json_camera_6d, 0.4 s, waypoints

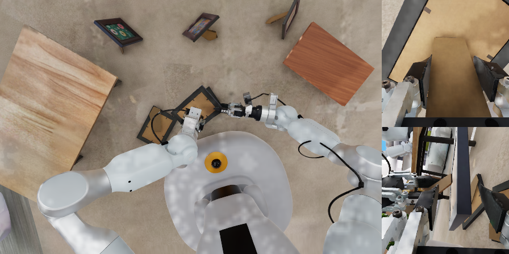R 112 -89 1002, -98 -15 10, 16 -42 89, 46. L 23 -56 1001, 16 -44 89, 96 28 -4, 46. Camera 1162, -1 21 -98
{"right": {"position": [0.112, -0.089, 1.002], "rotation": [0.092, -0.896, -0.435, 0.156, -0.419, 0.895], "gripper": 0.046}, "left": {"position": [0.023, -0.056, 1.001], "rotation": [0.235, -0.854, -0.464, 0.958, 0.283, -0.036], "gripper": 0.046}}

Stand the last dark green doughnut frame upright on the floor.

{"right": {"position": [0.111, -0.088, 1.004], "rotation": [0.085, -0.897, -0.433, 0.159, -0.417, 0.895], "gripper": 0.046}, "left": {"position": [0.022, -0.056, 1.001], "rotation": [0.234, -0.855, -0.464, 0.959, 0.282, -0.036], "gripper": 0.002}}
